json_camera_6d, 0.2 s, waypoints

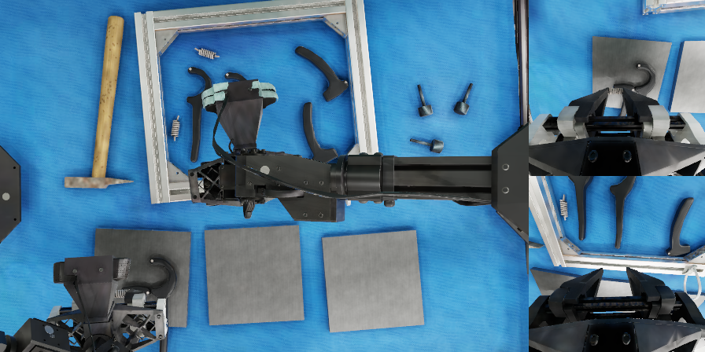R -31 6 766, -10 3 99, 98 -14 10, 44. L -214 179 772, -8 -24 97, 100 -5 7, 24. Camera 836, 1 -3 -100
{"right": {"position": [-0.031, 0.006, 0.766], "rotation": [-0.142, -0.990, 0.015, 0.985, -0.140, 0.103], "gripper": 0.044}, "left": {"position": [-0.214, 0.179, 0.772], "rotation": [-0.036, -0.970, -0.241, 0.996, -0.054, 0.070], "gripper": 0.024}}

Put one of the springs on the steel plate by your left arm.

{"right": {"position": [-0.004, -0.017, 0.768], "rotation": [-0.150, -0.988, -0.027, 0.984, -0.152, 0.091], "gripper": 0.044}, "left": {"position": [-0.216, 0.171, 0.770], "rotation": [-0.051, -0.986, -0.161, 0.997, -0.059, 0.049], "gripper": 0.000}}
